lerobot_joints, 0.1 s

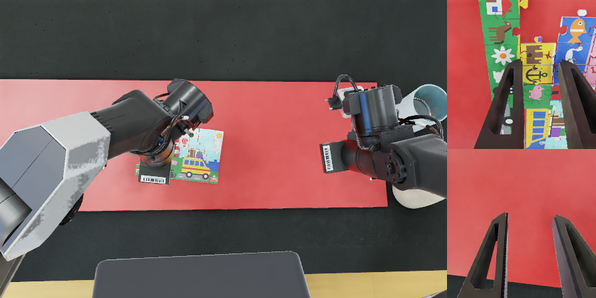R joints 13 98 -42 9 -5 3, 293 -275 83, 25 3 -97, 15 -99 1, 30. L joints -45 136 -95 41 8 -127, 296 37 24, 1 -1 -100, 99 -13 1, 23. Camera 150 -3 852, 19 -9 -98, -4 -100 8
{"right_j1.pos": 12.8, "right_j2.pos": 97.9, "right_j3.pos": -42.1, "right_j4.pos": 8.5, "right_j5.pos": -4.9, "right_j6.pos": 2.7, "right_grip.pos": 31, "left_j1.pos": -45.3, "left_j2.pos": 135.8, "left_j3.pos": -95.3, "left_j4.pos": 41.0, "left_j5.pos": 7.6, "left_j6.pos": -127.0, "left_grip.pos": 25}

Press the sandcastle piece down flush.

{"right_j1.pos": 12.8, "right_j2.pos": 97.9, "right_j3.pos": -42.1, "right_j4.pos": 8.5, "right_j5.pos": -4.9, "right_j6.pos": 2.7, "right_grip.pos": 31, "left_j1.pos": -45.3, "left_j2.pos": 135.2, "left_j3.pos": -94.3, "left_j4.pos": 40.1, "left_j5.pos": 7.7, "left_j6.pos": -127.0, "left_grip.pos": 24}
